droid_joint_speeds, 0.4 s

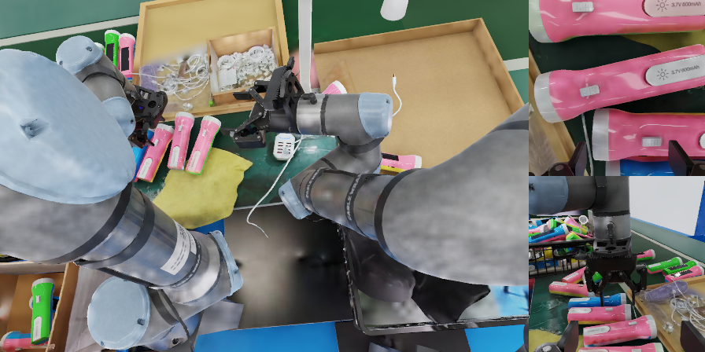R joints -40 -126 -112 39 127 -12, 418 245 211, 1 97 -26, 100 -1 0, 88. L joints -47 -95 -130 -42 87 135, 415 488 62, 8 0 -100, -100 5 -8, 73. Camera 77 -1 776, 35 21 -91, 26 -96 -12

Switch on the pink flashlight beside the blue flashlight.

[0.00, 0.00, 0.00, 0.00, 0.00, 0.00, 0.01, 0.00, -0.01, -0.01, 0.02, 0.00, 0.00, 0.16]
